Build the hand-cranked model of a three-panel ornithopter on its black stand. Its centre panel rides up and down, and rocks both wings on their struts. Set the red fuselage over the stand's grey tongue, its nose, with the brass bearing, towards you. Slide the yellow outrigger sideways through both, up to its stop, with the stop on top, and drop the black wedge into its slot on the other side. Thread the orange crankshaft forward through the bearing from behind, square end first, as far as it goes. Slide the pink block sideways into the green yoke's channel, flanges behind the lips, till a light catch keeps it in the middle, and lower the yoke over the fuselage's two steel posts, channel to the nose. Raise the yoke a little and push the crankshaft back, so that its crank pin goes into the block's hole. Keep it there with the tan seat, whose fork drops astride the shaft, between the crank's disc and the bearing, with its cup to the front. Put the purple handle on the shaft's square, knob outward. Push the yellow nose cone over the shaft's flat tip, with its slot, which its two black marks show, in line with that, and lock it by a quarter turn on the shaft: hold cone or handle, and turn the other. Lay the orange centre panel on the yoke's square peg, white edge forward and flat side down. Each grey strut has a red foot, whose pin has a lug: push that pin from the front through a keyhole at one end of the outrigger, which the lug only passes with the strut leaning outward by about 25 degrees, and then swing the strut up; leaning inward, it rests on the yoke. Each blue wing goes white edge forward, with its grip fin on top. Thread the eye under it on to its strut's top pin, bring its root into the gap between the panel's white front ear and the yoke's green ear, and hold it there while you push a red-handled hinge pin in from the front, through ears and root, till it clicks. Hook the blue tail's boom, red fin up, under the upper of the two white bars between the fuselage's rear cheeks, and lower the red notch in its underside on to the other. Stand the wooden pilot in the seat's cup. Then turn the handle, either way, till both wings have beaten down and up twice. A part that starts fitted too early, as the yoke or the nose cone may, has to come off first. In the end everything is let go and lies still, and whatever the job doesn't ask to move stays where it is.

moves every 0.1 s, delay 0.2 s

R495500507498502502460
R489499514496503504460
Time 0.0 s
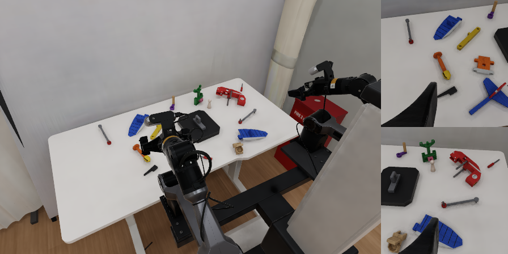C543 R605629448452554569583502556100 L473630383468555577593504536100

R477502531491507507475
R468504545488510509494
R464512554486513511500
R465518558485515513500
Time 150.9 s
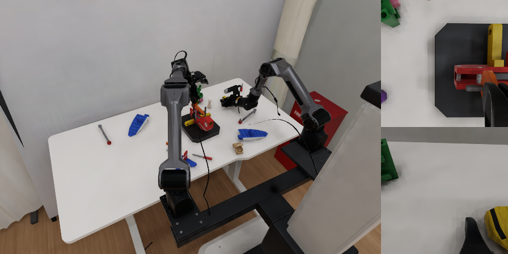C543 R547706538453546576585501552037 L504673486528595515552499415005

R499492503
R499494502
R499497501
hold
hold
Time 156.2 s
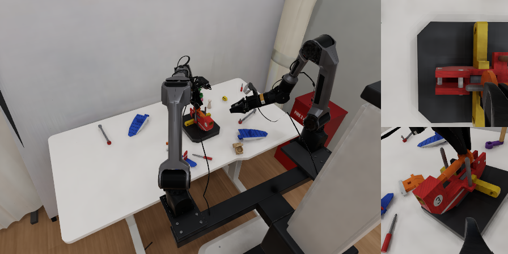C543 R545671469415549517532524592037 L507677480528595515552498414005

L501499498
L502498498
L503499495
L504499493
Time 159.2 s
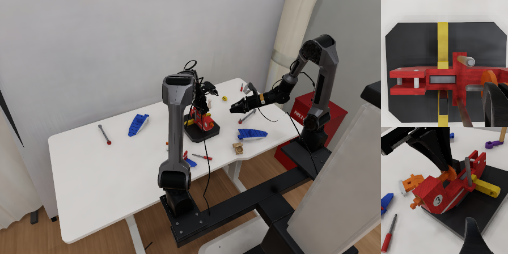C543 R545671469415549517532524592037 L514676468528595516551499414005

L504500492
L502500494
L501500497
hold
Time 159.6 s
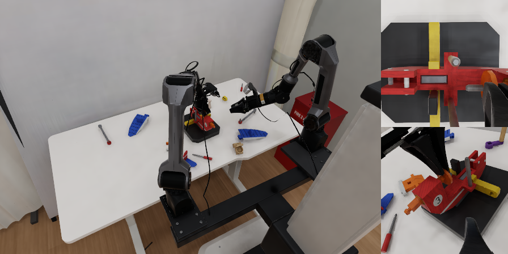C543 R545671469415549517532524592037 L516676465528595516551499414005

hold
hold
L499500499500500500514
L500500499500500500505
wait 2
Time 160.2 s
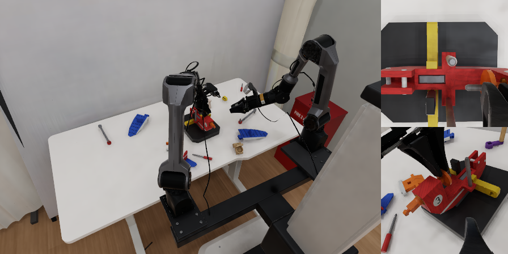C543 R545671469415549517532524592037 L516676465528595515551499414012

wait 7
L497496500
L494491500
L487476507506501502500
L480464514510502503500
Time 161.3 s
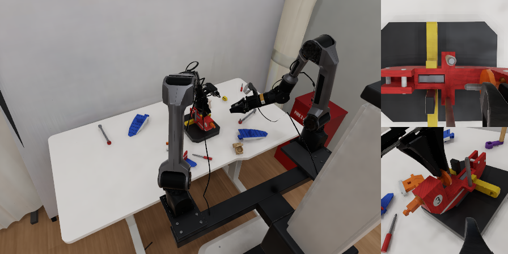C543 R545671469415549517532524592037 L516675465528595516551500414008

L470452524517504506500
L463445531521505508500
L458441531522505510491
L456439531523505511491
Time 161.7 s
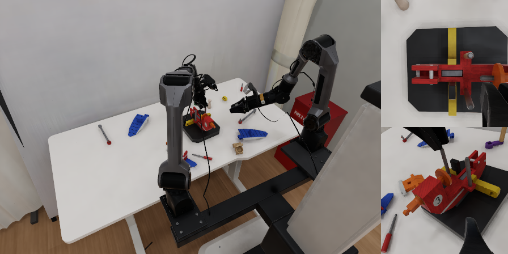C543 R545671469415549517532524592037 L509662471525592530548515414008

L456438528523504512500
L456436525524504513500
L456435520523503515500
L456433517523503515500
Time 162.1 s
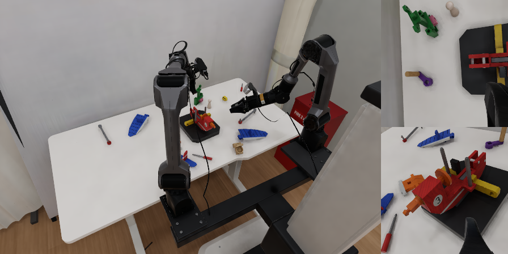C543 R545671469415549517532524592037 L496643480518585550541540418000

L456431513522502516500
L456430510521501517500
L456430505520500517500
L457429501520499518500
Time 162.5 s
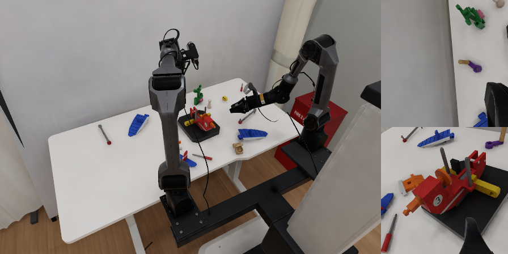C543 R545671469415549517532524592037 L484622485508572569529564429000

L458429497519498519500
L459428493519498519500
L460428489518497520500
L461428485518497520500
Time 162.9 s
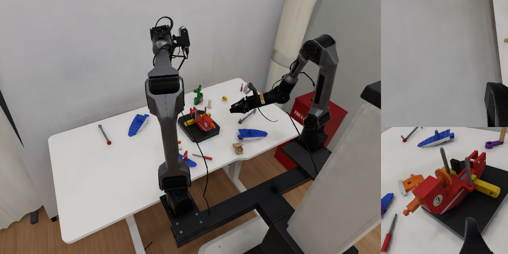C543 R545671469415549517532524592037 L472600485496557582516582444000

L463428481518496520500
L465428478517496521500
L467428474516495521500
L468428470516494521500
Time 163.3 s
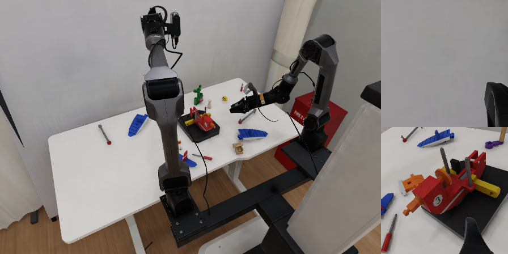C543 R545671469415549517532524592037 L460578480484538591499592461000

L471429466515493522500
L473430463515492522500
L476431460514491522500
L478432457514490522500
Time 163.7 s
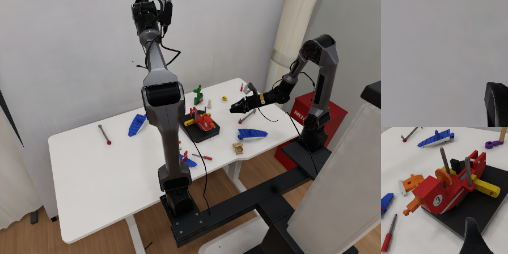C543 R545671469415549517532524592037 L452557470473519595480595476000

L482443463511491519500
L486454469509493515500
L493487493503497505500
L499514514497501496500
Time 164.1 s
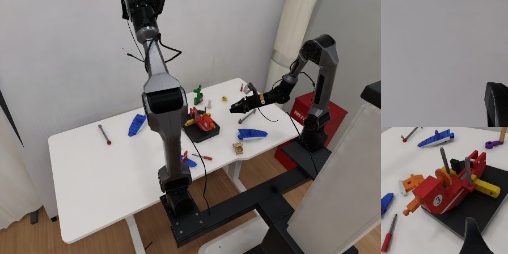C543 R545671469415549517532524592037 L446538459464500593463592485000

L505538531493504488500
L510556543489506483500
L514569547486507479500
L516573547485507478500
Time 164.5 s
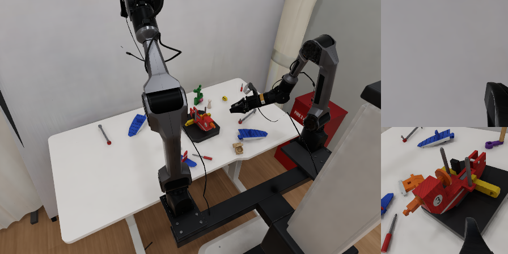C543 R545671469415549517532524592037 L448544463466505594468593484000

L520573542485506479500
L522572538485505479500
L525572534484505479500
L526573531484504480500
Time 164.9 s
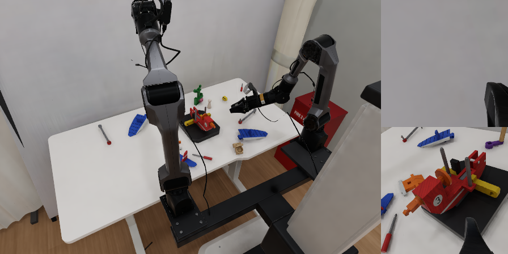C543 R545671469415549517532524592037 L455566476477527594488595470000

L529574527483503480500
L530574524482502480500
L532574519482502481500
L533574516481501481500
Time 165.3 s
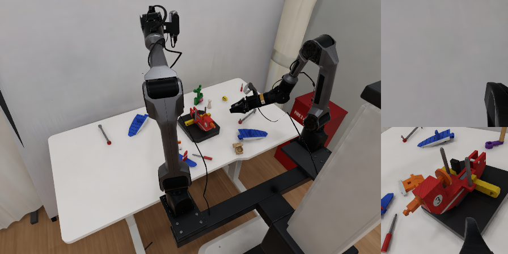C543 R545671469415549517532524592037 L464588484488546588506589454000

L535574511481501482500
L536574508480500482500
L537574503479499483500
L538574500479498483500
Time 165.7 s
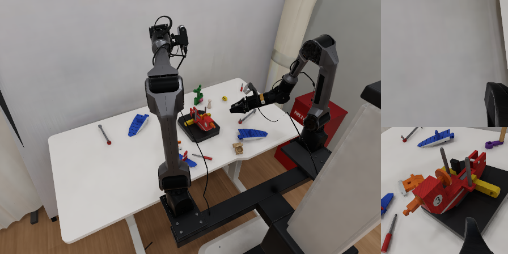C543 R545671469415549517532524592037 L475610488500563577521576438000

L539573495478498484500
L539572492477498485500
L539571487477497486500
L540570483476496486500
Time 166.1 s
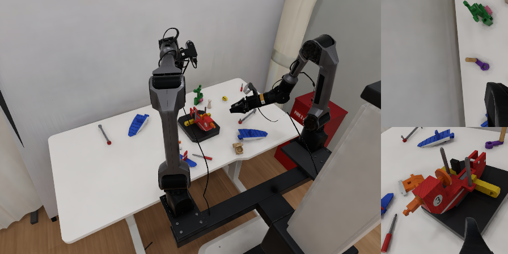C543 R545671469415549517532524592037 L488632487511578562534555424000

L540569478476496487500
L539568475475495488500
L538566471474495490500
L538564467474495491500
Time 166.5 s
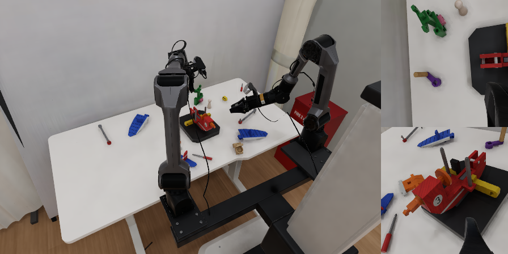C543 R545671469415549517532524592037 L501653481521588542543530415000

L533557470477495493500
L527551474481496494500
L517537484488497497500
L510526492493498498500
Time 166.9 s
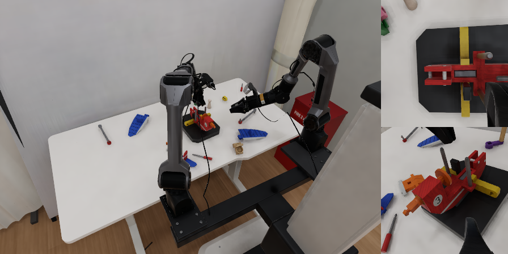C543 R545671469415549517532524592037 L512671472526594521549506413000

L505515497496499499500
L502509500
L501507500
L501506500
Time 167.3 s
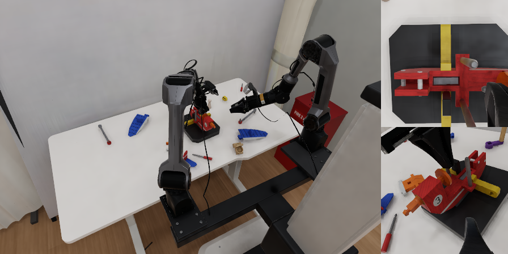C543 R545671469415549517532524592037 L514676469527595516550500414000

L501505500
L501505500
L501504500
hold
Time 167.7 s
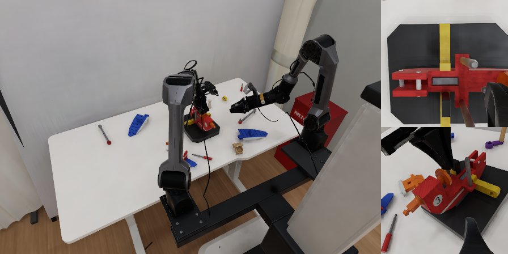C543 R545671469415549517532524592037 L514677469527595516550500414000

hold
hold
L502499498
L503500496
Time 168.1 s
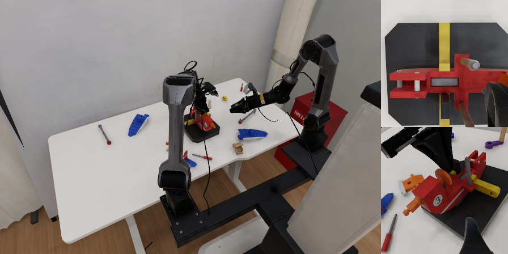C543 R545671469415549517532524592037 L514677469528595515551499414000

L505500493
L505500491
L503499493
L503496494
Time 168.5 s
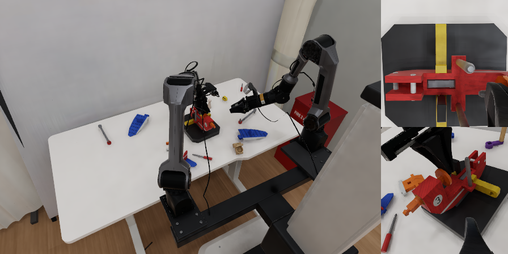C543 R545671469415549517532524592037 L516679468528595514550498414000

L503495493
L503495494
L502496495
L502496495
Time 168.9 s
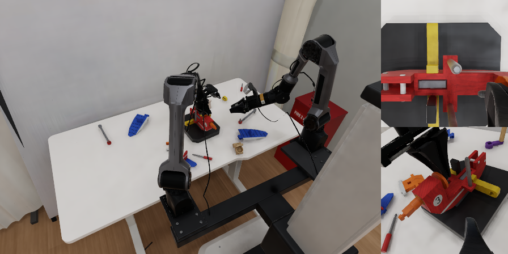C543 R545671469415549517532524592037 L517679466528595514550498414000

L501496496
L501496496
L501497497
L501497497
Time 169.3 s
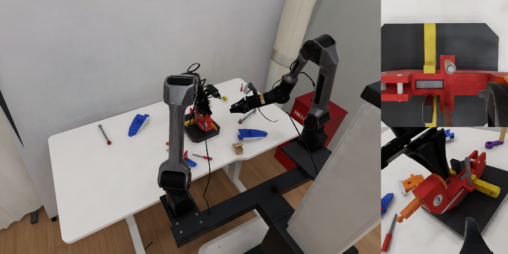C543 R545671469415549517532524592037 L517678465527595515551499414000

L501497497
L501497497
L501497497
L501499497
L501500498
L501500498
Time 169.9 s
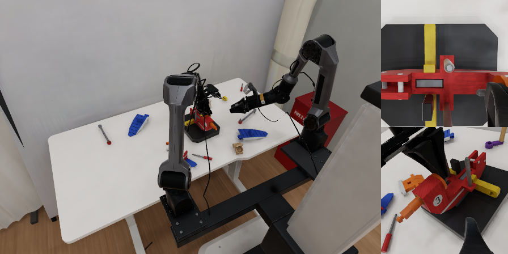C543 R545671469415549517532524592037 L517677465527595516551500414000

L501501498
hold
R499501509502501498540 L498499501
R498501518505503496540 L495498502
R496501540511508492540 L492490502
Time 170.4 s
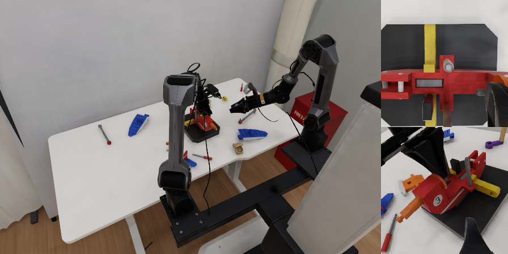C543 R545671469415550517532524592052 L517677465527595516551500414000

R494499559516512489521 L488482502500499499500
R495495572518515486508 L475476498499496495500
R497492576518517483500 L462473496499493490500
R495490574513517482500 L448475494501488484500
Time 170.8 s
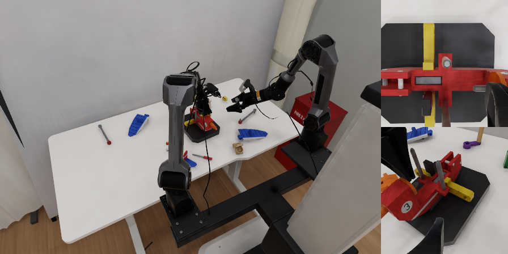C543 R544672485424556533545508589092 L516674464529595515552497414000

R493489571509517482500 L439478492503485481500
R482492565503514485500 L443478488506484479500
R473497560499510487500 L449476485508484479500
R460503553494506491500 L469472473510486479500
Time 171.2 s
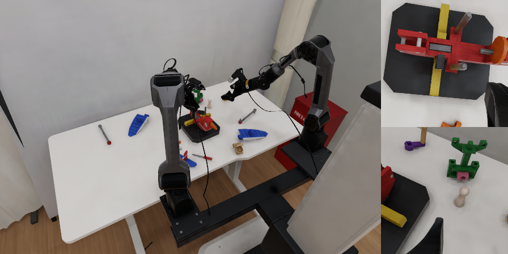C543 R543670510445564553560487579092 L498666461545587522564486425000

R452507546491503494500 L486470463512488478500
R444508533488498498500 L501471456514488479500
R439508522487493501500 L507472455515488480500
R448504510489491503500 L506478466513489486500
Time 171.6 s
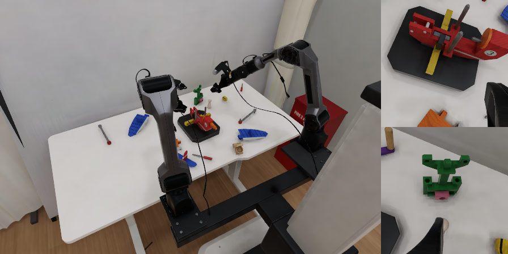C543 R529674527454574550564489576092 L492657449559570539572476435000

R459500502492492503500 L503483477511491490500
R477496500496495502500 L499489490507495495500
R488493500499497501500 L496494497505498498500
R494491501 L495496501503499500500
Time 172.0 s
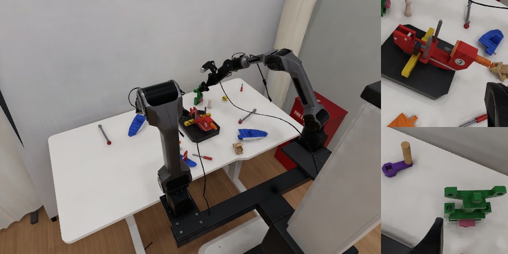C543 R515679529450578537559500581092 L495651439563557553575472440000

R495491502 L495497501
R495491502 L495498501
R495491502 L495498501
R496493501 L497498500
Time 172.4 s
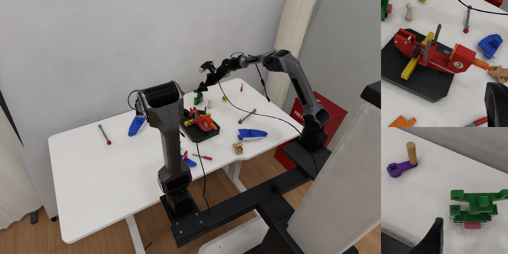C543 R514678529450579536558500581092 L495650439563556554575473440000

R498495501 L498499500
R499497501
R500497501
hold
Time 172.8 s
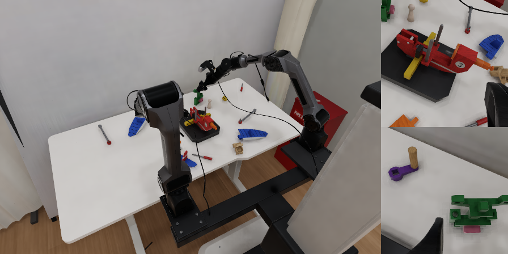C543 R513677529449578536558500582092 L494650439563555555576474440000

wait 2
R496504503
R492509506
R487517510500500501500
R484525511
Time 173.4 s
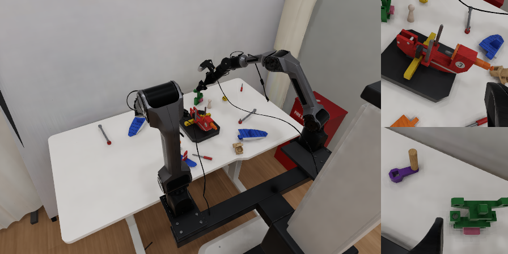C543 R512676530448577537557499582092 L494650439563555555575474440000

R485526509
R488522507
R492515504
R495510503
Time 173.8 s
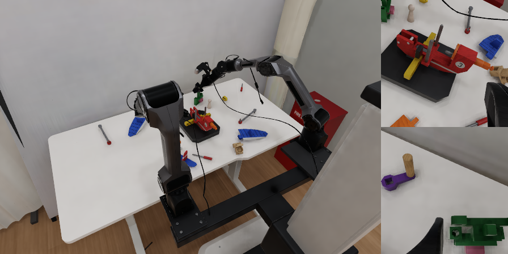C543 R507684533447577537557500582092 L494650439563555555575474440000

R498506501
R499505500
R500504500
R500504499
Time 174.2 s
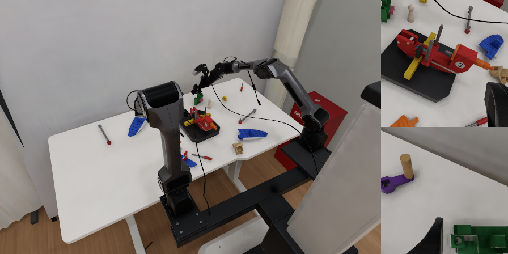C543 R506685534447577537557500582092 L494650439563555555575474440000

R501504499500501500471
R501505499500501500471
R501504500500501500484
R501504500500500500490
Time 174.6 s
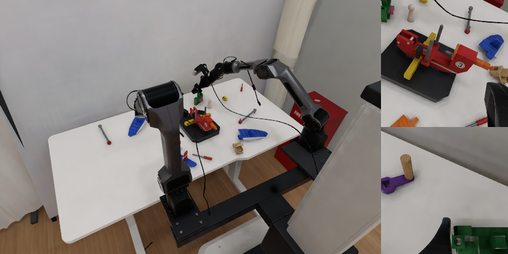C543 R505685534447577537557500582074 L494650439563555555575474440000

R501504499500500499490
R501504499500500499490
R501504500
R501503500
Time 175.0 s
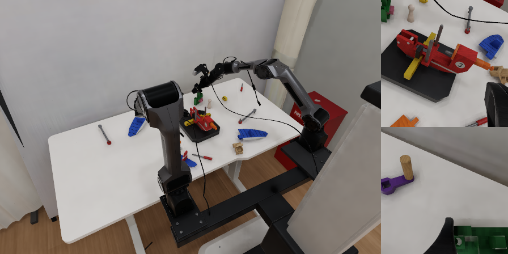C543 R505685534447577537558500582074 L494650439563555555575474440000

R501503499
R501503499
R501503499
R501503499
R501503499
R501502499
R501502500
R501502500
R501502500
R501502500
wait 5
R500496499 L504492502502497499500
R501491499 L508484505503494497500
R499477495 L514473505506489494500
